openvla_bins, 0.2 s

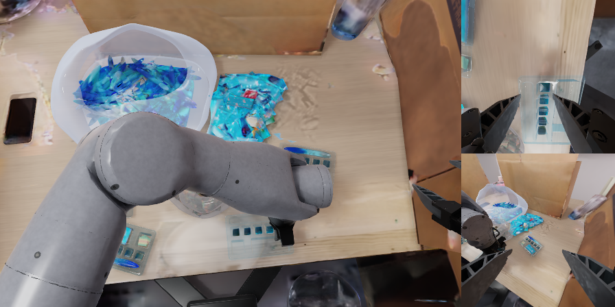R 345 37 552, -39 -40 83, 87 -46 18, 82. L 103 168 804, -5 42 91, 10 91 -41, 54. Camera 848, 0 -41 -91

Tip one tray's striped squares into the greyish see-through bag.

128 128 128 128 128 128 254 128 130 132 128 126 130 152
